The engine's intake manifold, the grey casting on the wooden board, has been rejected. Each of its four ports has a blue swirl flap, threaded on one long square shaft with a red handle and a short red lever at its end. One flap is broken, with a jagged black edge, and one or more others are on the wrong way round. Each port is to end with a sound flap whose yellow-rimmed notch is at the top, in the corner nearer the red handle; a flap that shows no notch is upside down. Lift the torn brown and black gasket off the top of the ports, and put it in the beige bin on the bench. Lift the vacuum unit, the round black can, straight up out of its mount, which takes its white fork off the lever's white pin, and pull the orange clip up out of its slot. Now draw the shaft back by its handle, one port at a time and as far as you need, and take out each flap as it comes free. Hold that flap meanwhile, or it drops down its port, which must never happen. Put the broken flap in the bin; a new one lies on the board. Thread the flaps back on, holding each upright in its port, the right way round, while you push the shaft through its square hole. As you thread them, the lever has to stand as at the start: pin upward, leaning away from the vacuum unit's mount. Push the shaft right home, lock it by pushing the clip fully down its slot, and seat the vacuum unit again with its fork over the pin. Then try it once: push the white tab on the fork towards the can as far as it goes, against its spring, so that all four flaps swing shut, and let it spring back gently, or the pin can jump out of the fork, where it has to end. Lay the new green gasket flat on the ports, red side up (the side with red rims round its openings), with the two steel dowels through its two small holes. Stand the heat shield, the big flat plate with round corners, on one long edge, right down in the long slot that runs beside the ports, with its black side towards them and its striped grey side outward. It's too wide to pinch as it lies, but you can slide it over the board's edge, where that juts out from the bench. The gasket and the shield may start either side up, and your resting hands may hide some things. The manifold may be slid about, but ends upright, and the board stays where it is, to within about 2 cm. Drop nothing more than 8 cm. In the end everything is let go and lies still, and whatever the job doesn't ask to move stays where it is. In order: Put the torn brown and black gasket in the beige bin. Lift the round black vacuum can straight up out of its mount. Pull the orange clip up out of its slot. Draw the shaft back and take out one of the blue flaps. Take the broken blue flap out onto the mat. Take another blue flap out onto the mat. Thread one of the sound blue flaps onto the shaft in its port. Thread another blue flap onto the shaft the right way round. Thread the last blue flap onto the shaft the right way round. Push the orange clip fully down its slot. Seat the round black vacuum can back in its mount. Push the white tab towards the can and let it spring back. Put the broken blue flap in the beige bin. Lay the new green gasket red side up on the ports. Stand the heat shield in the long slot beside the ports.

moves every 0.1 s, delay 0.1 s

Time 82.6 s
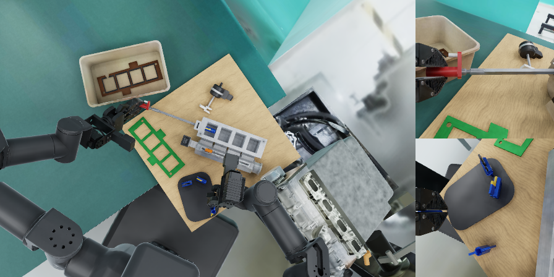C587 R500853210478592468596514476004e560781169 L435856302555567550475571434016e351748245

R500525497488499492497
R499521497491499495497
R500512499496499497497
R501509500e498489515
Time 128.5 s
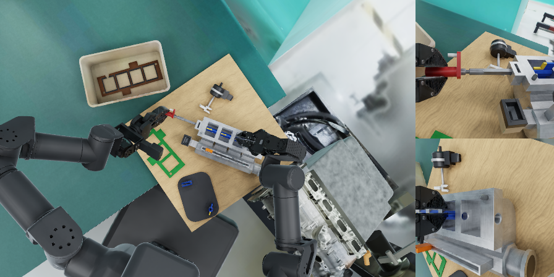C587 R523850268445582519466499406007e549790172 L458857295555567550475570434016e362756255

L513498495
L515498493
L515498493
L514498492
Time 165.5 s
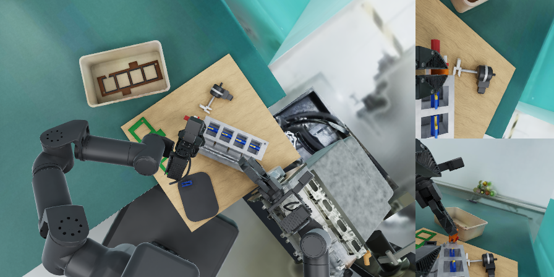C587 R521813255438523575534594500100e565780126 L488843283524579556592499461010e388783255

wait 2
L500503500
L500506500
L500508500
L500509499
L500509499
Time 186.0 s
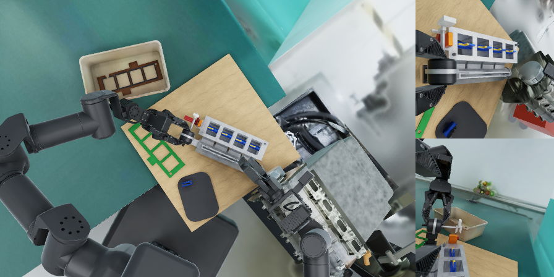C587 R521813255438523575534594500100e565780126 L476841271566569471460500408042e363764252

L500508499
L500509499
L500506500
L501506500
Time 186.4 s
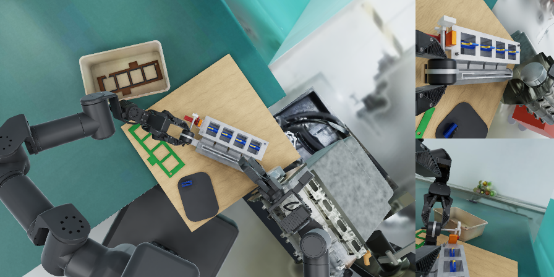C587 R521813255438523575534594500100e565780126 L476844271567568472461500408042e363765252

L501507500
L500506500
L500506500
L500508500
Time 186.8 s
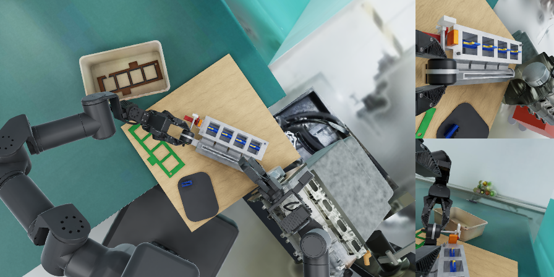C587 R521813255438523575534594500100e565780126 L476845271567568472461500408042e364766252

L501507500
L501503500
L500502500
L500502500
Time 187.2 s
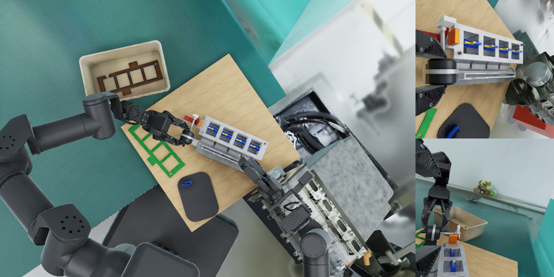C587 R521813255438523575534594500100e565780126 L476847271567568471461500408042e364766252

L500502500
L500502500
L500502500
L500502500
L500502500
L500502500500500500515
L500501500500500500515
L500501500500500500513
L500501500500500500505
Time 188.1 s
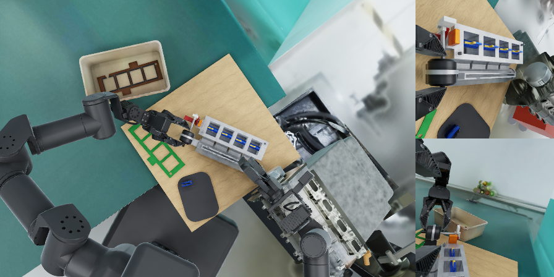C587 R521813255438523575534594500100e565780126 L476847271567568471461500408053e364766252

L490490504
L479480508
L479476515502500501492
L485476517504500501492
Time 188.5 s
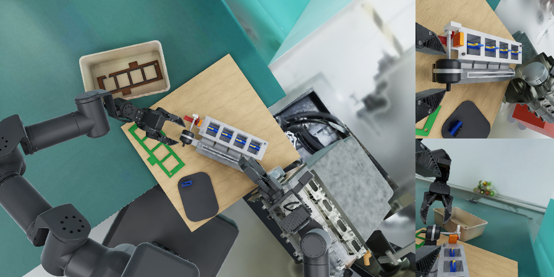C587 R521813255438523575534594500100e565780126 L471842273567568471461499408055e361762251

L500480521506500501484
L509486526507500502484
L517491523503501501484
L515496520500501500484
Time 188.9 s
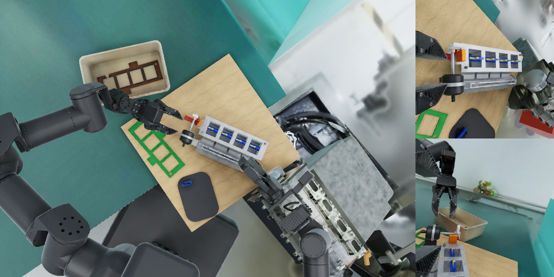C587 R521813255438523575534594500100e565780126 L471835281565572476461505408038e361760252

L513500517500500500489
L507500511500499501494
L506501508499500501500
L507503507498500500500
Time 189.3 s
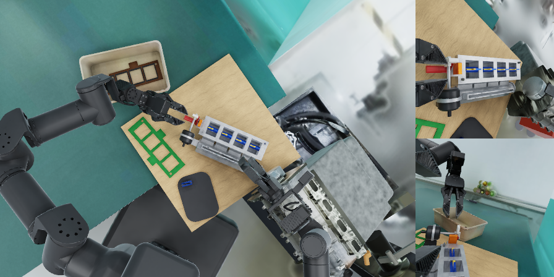C587 R521813255438523575534594500100e565780126 L475835286565572475460504408025e366763255

L508503507
L505503505498500500500
L505503505
L506503506498500500500
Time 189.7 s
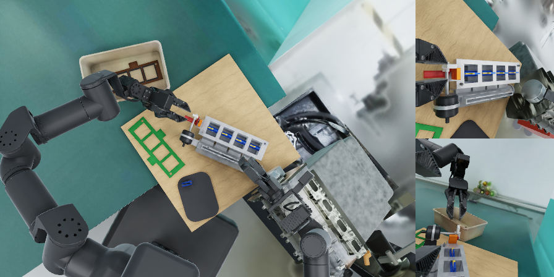C587 R521813255438523575534594500100e565780126 L478836289565571473460502408025e370765257

L506503505
L504502504498500500500
L501501502
hold
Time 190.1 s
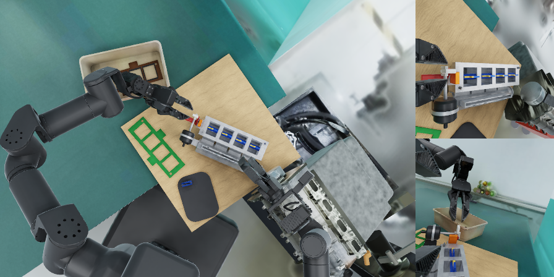C587 R521813255438523575534594500100e565780126 L479837290565571472460499408025e373767258

hold
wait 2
L505505497
L509509496
L509510496
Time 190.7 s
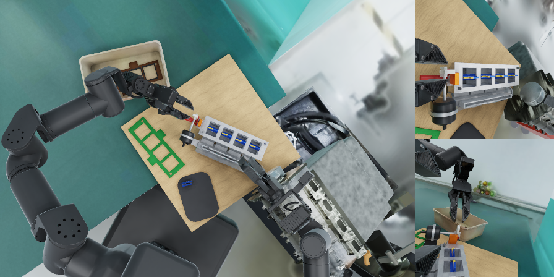C587 R521813255438523575534594500100e565780126 L481838290565570471460499408025e373768258

L504507498
L503507498
L503508498
L504508497
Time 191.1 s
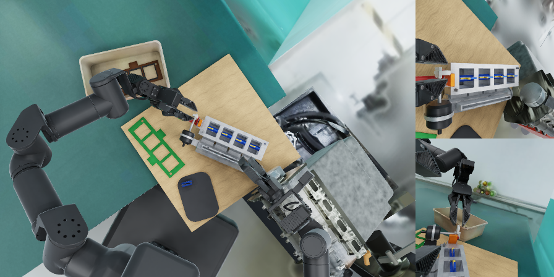C587 R521813255438523575534594500100e565780126 L483840289565570471460500408025e376769258

L504508498
L504508498
L503507498
L501505499
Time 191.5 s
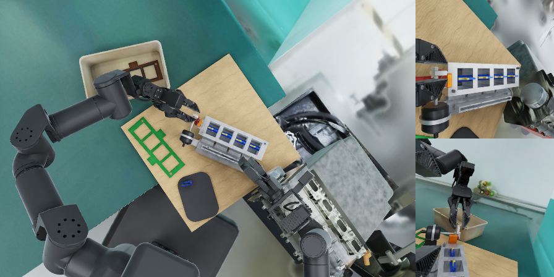C587 R521813255438523575534594500100e565780126 L485842288565570471460499408025e377771258

L499504499
L498503500
L498503500
L499502500
L499502500
L499502499
L499502499
L499502500
L499502500
L499502499
L499502499
L499502500
L499502500
L499502499
L499502499
L499502500
L499502500
L499502500
L499502500
L499502499
L499502499
hold
L499501500501500500492
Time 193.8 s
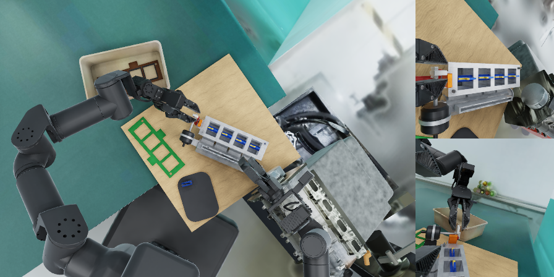C587 R521813255438523575534594500100e565780126 L485843288565570471460499408025e377771258

L499501500501500500492
L499500499500500500488
L499500499500500500492
L498500496500500500495
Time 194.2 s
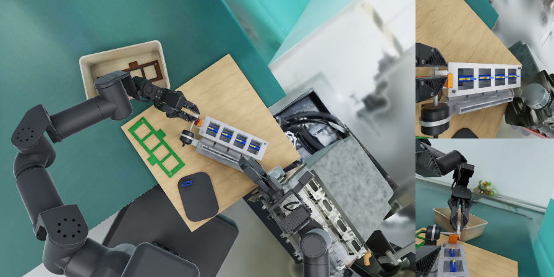C587 R521813255438523575534594500100e565780126 L485843288565571472460500408015e377771258

L496500492
L495501490
L494501490
L494501489
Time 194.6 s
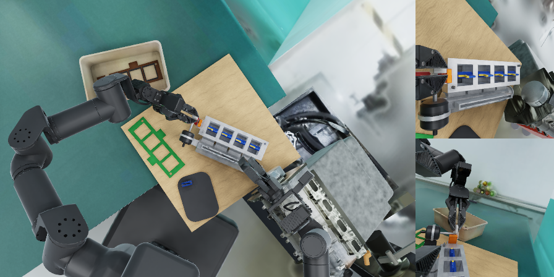C587 R521813255438523575534594500100e565780126 L484843286565570472460500408012e375770257

L494501489
L495501490
L495501491
L496501493
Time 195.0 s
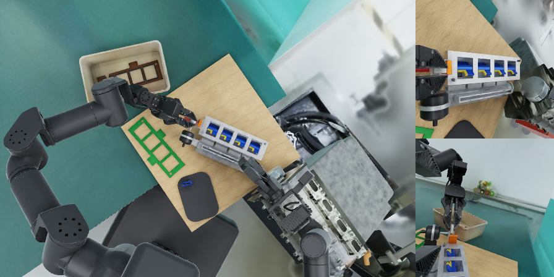C587 R521813255438523575534594500100e565780126 L483843282565570472460500408012e372769256

L496502493
L495502492
L495501492
L496501494
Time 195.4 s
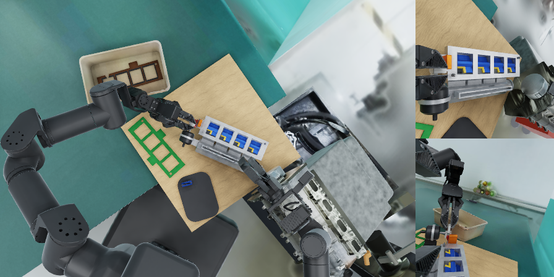C587 R521813255438523575534594500100e565780126 L482842280565570472460501408012e371769256

L497502496
L498503497
L498503497
L498503497
L498503497
L498503497
L498503497
L499503501
L501503504
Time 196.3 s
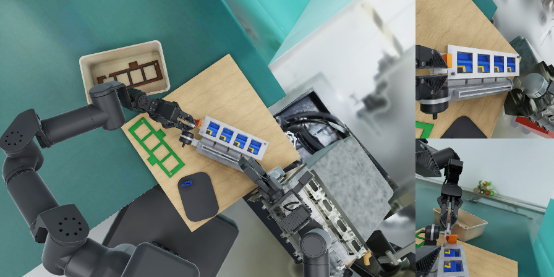C587 R521813255438523575534594500100e565780126 L482842280565570472460501408012e371768256

L503501507
L504500509
L504500510
L504500510
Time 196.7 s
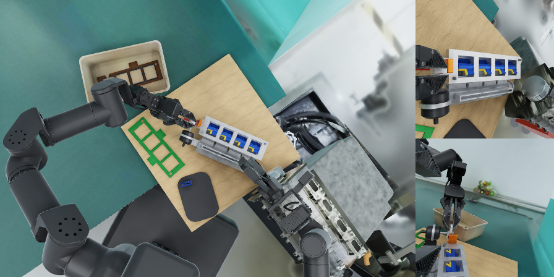C587 R521813255438523575534594500100e565780126 L483843282565570472460500408012e373770256

L504500509
L504500508
L503499507
L503499507
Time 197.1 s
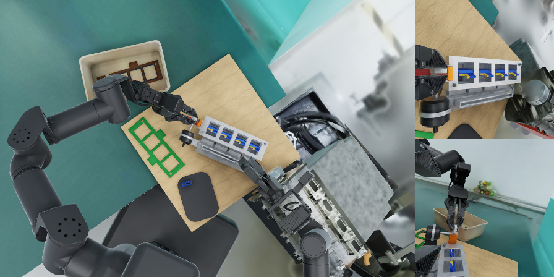C587 R521813255438523575534594500100e565780126 L484843285565570471460499408012e375770257

L503499508
L503499508
L502499505
L501499503
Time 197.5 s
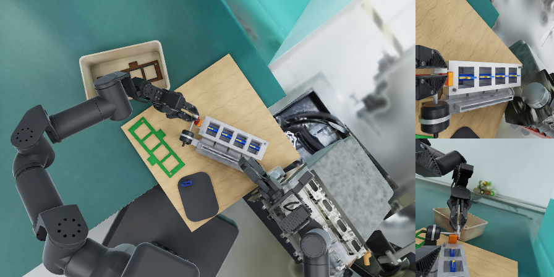C587 R521813255438523575534594500100e565780126 L485843288565570471460499408012e377771258

L500499502
L500499502
L501498502
L501498502
L500499501
L500499501
L501498502
L501498502
L500499501
L500499501
L501498502
L501498502
L500499501
L500499501
L501498502
L501498502
L500499501
L500499501
L501498502
L501498502
L500499501
L500499501
L501498502
L501498502501500500511
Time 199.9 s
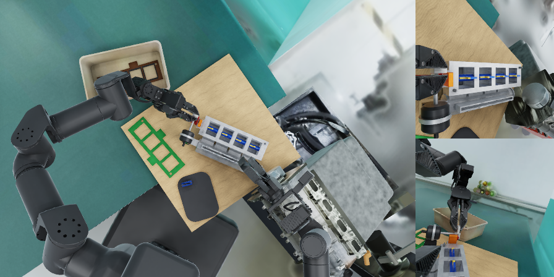C587 R521813255438523575534594500100e565780126 L485843288565570471460499408012e377771258

L500499501501500500511
L501498502500500500508
L501497503
L501497503
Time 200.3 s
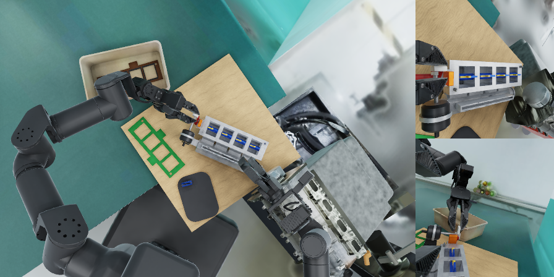C587 R521813255438523575534594500100e565780126 L485844287564571471460499408022e377771258

L501497503
L501497503
L490485507
L479473511
L479470503502496501514
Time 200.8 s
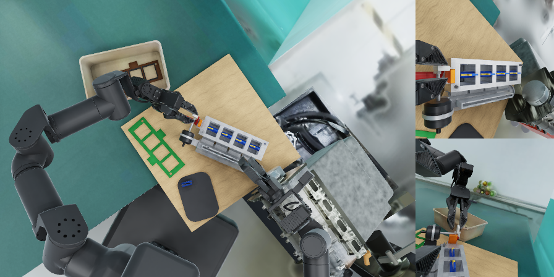C587 R521813255438523575534594500100e565780126 L482841288564571470460497408022e375769258

L486474488502493501514
L491481473501492501510
L492487469500492502500
L495491465500492503500
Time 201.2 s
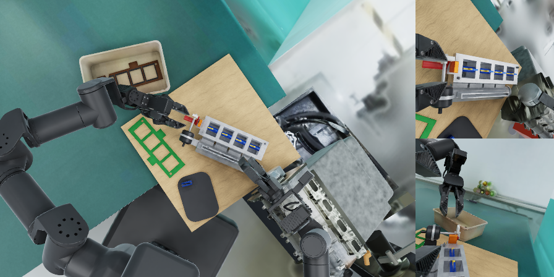C587 R521813255438523575534594500100e565780126 L476833282565572478470497404035e364761255

L495492466500491503500
L496495465500491502500
L496498466501491502500
L497502465500492502500
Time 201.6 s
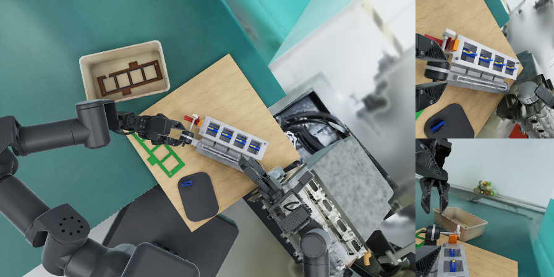C587 R521813255438523575534594500100e565780126 L474831268565575487485496401035e358756251

L497504466500491502500
L498508467501491501500
L499511467501492501500
L500515467500492501500
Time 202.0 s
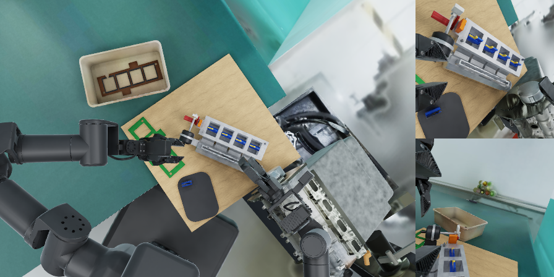C587 R521813255438523575534594500100e565780126 L473834256564577497499497400035e356755249

L501516468500493501500
L502519468500493500500
L504520470500493500500e503526489
L504523471500493500500e504529487
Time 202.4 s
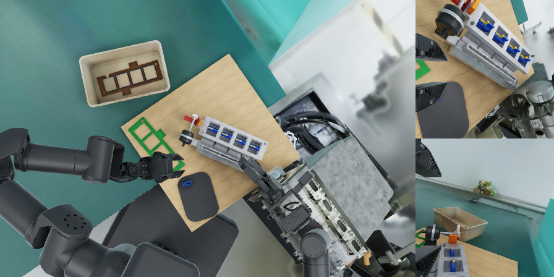C587 R521813255438523575534594500100e565780126 L473842244563578505510498401035e356761246

L504524474500494499500
L502515484499497499500
L501514487500497500500
L504515491502495500500
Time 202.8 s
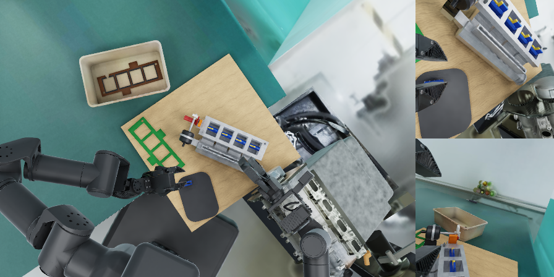C587 R521813255438523575534594500100e565780126 L474850235563577510517498401035e357770242

L503517485499496500500
L502509493
L502507496501498499500
L503507498502497499500
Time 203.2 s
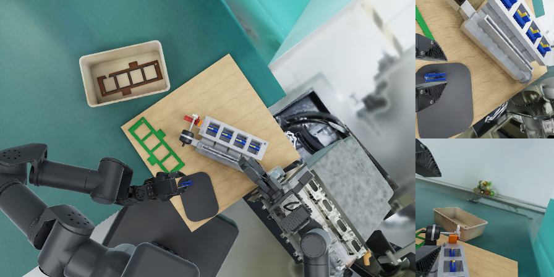C587 R521813255438523575534594500100e565780126 L475855231562577512521499402035e359775239

L502508494
L502506497
L502505498500498499500
L502505498
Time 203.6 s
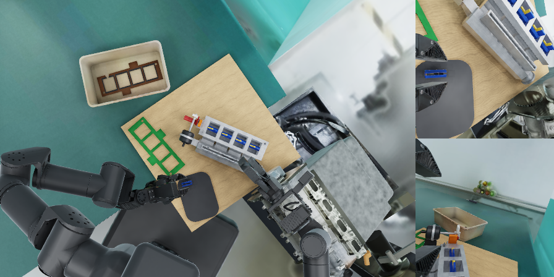C587 R521813255438523575534594500100e565780126 L475858229562577514523499403035e360778238

L501506498
L502505499501498500500
L501502500
hold
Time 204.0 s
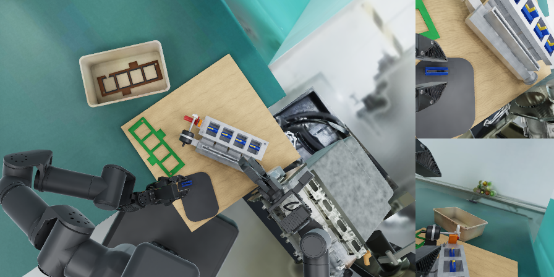C587 R521813255438523575534594500100e565780126 L475861228562577515525499403035e360780236

L501499503
L501499503
L501499503
L501499503
L501499503
L501499502
L500499502
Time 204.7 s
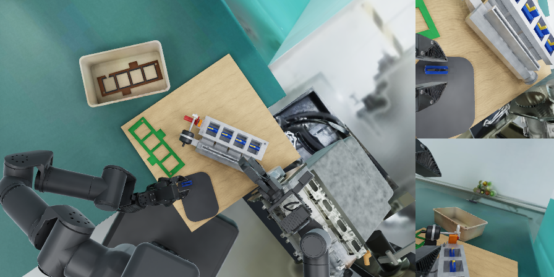C587 R521813255438523575534594500100e565780126 L475861228562577516525499403035e360780236

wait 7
L501505500
L501511500
L500515498
L499513497
L499510497
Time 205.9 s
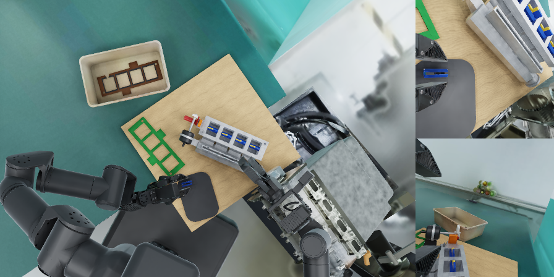C587 R521813255438523575534594500100e565780126 L476864229562577517526500403035e361781235

L499506497
L500507497
L500508497
L500509497
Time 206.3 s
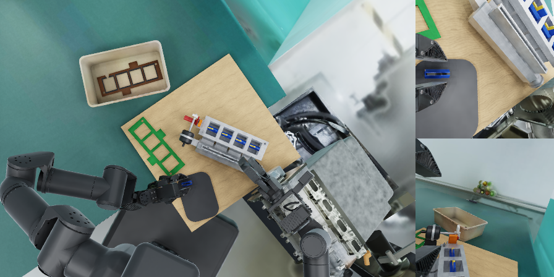C587 R521813255438523575534594500100e565780126 L476867229562577517526500403035e361782235

L499508496
L499505496
L499503496
L500502497
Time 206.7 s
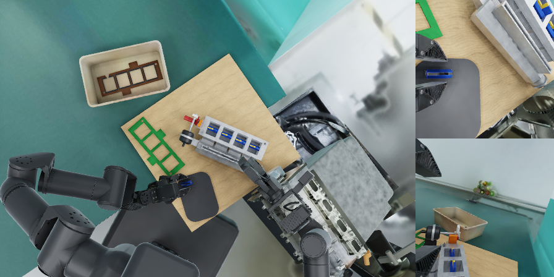C587 R521813255438523575534594500100e565780126 L476869229562577517526500403035e362783234

L500502497
L500501498
L500501498
L500501498
L500500499500501500494
L500500499500501500494
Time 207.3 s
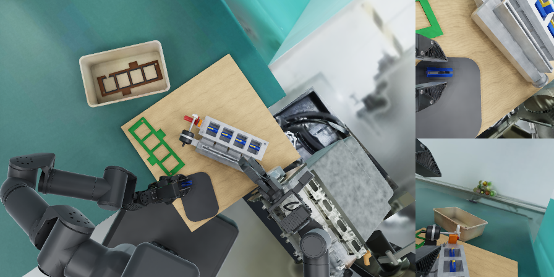C587 R521813255438523575534594500100e565780126 L476869228562577516525500403034e362783234

L500500500501500500488
L500500501501500500488
L500500501500500500488
L500500500500500500488
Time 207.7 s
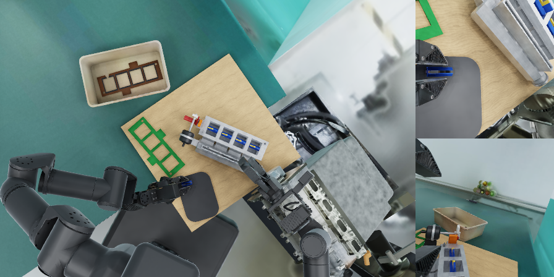C587 R521813255438523575534594500100e565780126 L476869228562577516525500403021e362783234

L500500501500500500489
L500500501500500500491
L500500501500500500492
L500500501500500500495
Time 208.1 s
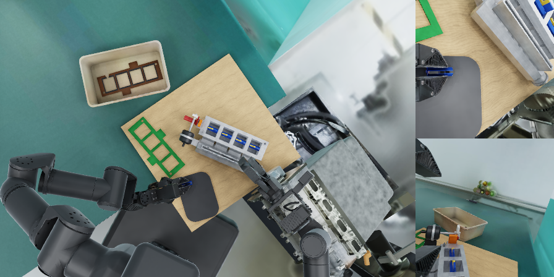C587 R521813255438523575534594500100e565780126 L476869228562577516525500403015e362783234

L500500501500500500495
L500500501500500500504
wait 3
L499484501
L499468501
